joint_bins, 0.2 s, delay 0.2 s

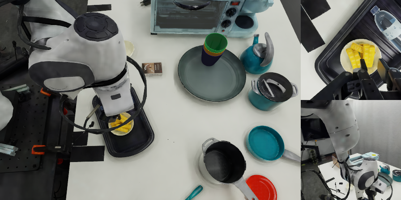R joints -11 8 7 -156 -12 165 37, 394 -21 89, -1 -3 -100, 49 87 -3, 25. Camera 466 -281 692, 4 44 -90, 100 -7 1

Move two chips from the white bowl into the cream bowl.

129 129 127 128 128 129 128 70
